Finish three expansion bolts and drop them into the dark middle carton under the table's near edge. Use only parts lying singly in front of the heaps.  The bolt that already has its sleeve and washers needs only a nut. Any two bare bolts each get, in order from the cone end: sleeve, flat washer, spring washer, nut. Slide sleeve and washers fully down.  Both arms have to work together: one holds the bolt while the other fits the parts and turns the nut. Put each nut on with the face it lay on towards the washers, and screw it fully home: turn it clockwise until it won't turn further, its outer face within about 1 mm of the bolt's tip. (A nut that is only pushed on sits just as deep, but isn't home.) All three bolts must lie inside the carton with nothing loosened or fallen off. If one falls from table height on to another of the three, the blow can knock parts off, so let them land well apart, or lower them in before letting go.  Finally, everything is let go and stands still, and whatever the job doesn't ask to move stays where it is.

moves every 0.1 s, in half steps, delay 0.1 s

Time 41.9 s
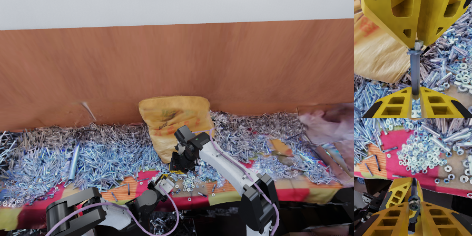C546 R497679340455589493589545498018 L491691340545520587578539451008

R499500497 L506500496
R501500498502494501500 L508500497
L508500497
L508500497
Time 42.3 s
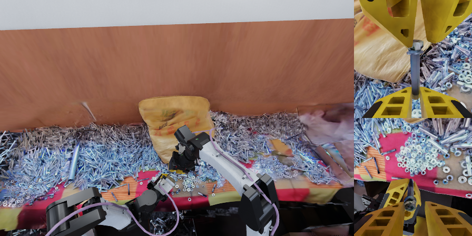C546 R497679341455589494590545497023 L491691340544520587578540452008

L508500497
R505490498 L506500496
R510480498 L505500498
R530474496504504495500
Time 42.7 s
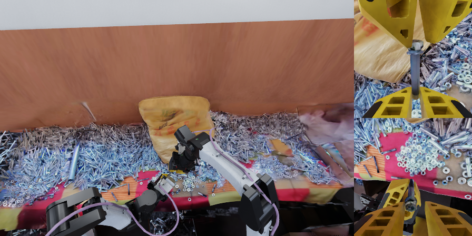C546 R497679341456589494590545500023 L491691340545520587578540451008

R550472495508510491500
R577478492513520484500 L502504490497502501493
R599478488520526478500 L502510479496502505493
R587482494518524479500 L494514484496498505493
